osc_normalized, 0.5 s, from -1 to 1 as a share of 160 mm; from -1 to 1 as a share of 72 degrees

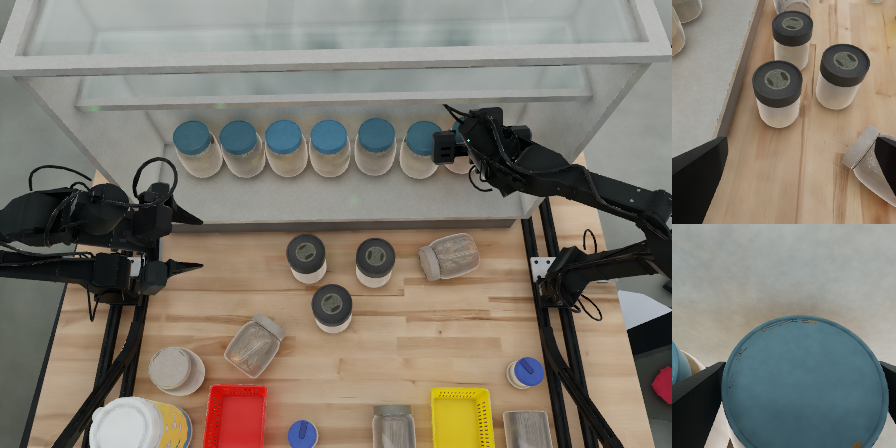R 289 -272 208, 83 7 -55, 8 -100 0, 79. L 22 250 258, 10 -77 -63, -99 -13 0, 79. Camera -300 -21 1051, 41 3 -91, 1 -100 -2

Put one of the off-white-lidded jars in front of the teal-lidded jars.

[-0.351, 0.066, 0.133, -0.046, 0.005, 0.094, -1.00, -0.432, 0.171, -0.290, 0.112, -0.029, -0.444, -1.00]
